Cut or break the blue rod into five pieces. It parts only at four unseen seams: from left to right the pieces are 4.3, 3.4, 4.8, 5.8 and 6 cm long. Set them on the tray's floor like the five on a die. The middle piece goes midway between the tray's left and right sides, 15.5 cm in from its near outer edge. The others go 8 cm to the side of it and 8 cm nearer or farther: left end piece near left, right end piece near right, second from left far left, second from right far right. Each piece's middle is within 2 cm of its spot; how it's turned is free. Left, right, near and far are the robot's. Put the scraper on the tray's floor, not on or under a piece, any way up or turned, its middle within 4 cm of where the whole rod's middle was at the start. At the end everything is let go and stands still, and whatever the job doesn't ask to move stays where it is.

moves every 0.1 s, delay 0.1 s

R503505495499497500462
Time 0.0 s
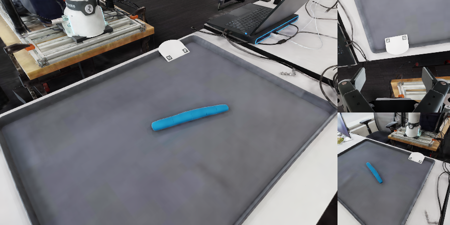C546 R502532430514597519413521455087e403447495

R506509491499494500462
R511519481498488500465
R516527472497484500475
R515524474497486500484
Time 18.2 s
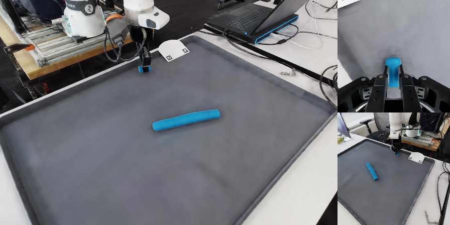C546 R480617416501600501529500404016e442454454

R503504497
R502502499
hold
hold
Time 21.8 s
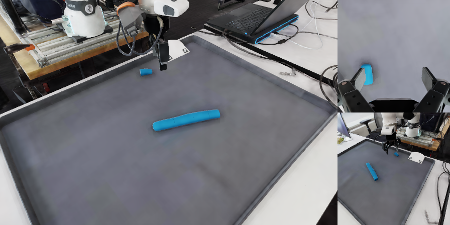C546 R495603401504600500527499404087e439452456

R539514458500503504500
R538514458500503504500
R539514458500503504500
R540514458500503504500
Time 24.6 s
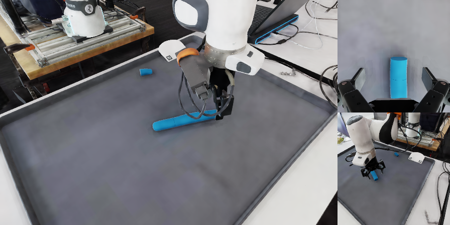C546 R534616362502600503521502402087e463484430

R503512494497501502500
R503509495
R502505497
R501501497
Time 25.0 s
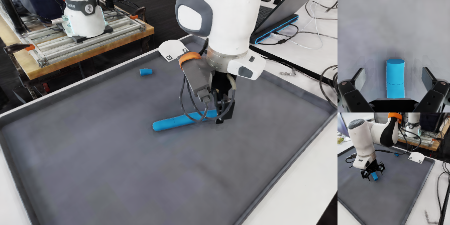C546 R534619361500600501521501402087e465487429

R500498499
R499497500
R499498501
R499498502
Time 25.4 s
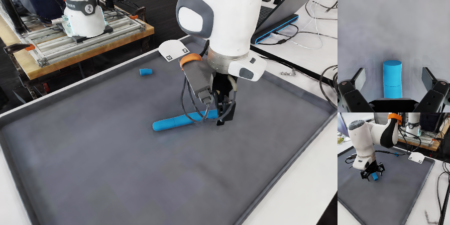C546 R535619360500600500520500402087e465487429

R498498502
R498498502
R498498502
R498499502
R498499502
R498499502
R498499502
R498499502
R498499502
R499499502
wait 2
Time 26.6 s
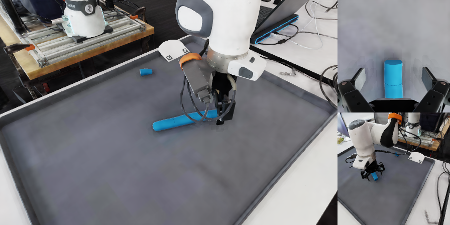C546 R534619360500600500520500402087e465487429

hold
hold
hold
R500500500500500500460
R500501500500500500460
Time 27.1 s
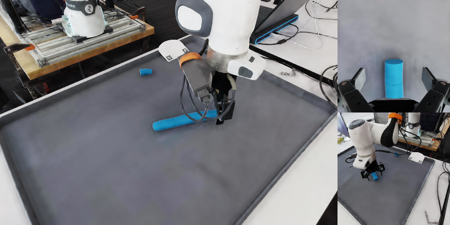C546 R534619360500600500520500402086e465487430

R500501500500500500460
R500501500500500500460
R501500500500500500460
R501500499500500500460
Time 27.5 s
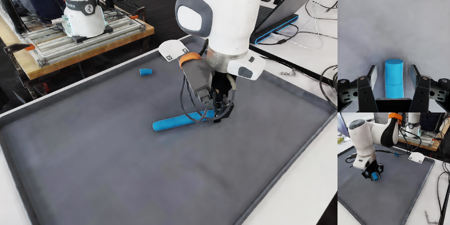C546 R534619360500600500520500402052e465487430

R501500499500500500460
R501500499500500500462
R501500499500500500471
R501500500500500500480
